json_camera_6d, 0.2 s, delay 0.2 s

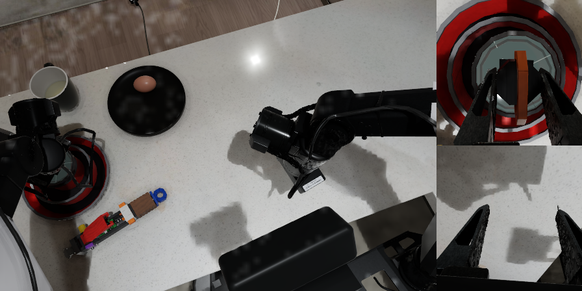R 146 55 627, -1 31 95, 49 83 -26, 60. L -369 38 652, -47 12 88, 34 -89 30, 36. Camera 718, 0 -32 -95
{"right": {"position": [0.146, 0.055, 0.627], "rotation": [0.870, -0.466, 0.162, 0.494, 0.830, -0.260], "gripper": 0.060}, "left": {"position": [-0.369, 0.038, 0.652], "rotation": [-0.816, -0.435, -0.380, 0.336, -0.893, 0.299], "gripper": 0.036}}

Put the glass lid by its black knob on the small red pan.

{"right": {"position": [0.145, 0.055, 0.627], "rotation": [0.870, -0.467, 0.161, 0.493, 0.830, -0.260], "gripper": 0.060}, "left": {"position": [-0.371, 0.043, 0.653], "rotation": [-0.816, -0.438, -0.377, 0.340, -0.891, 0.301], "gripper": 0.000}}
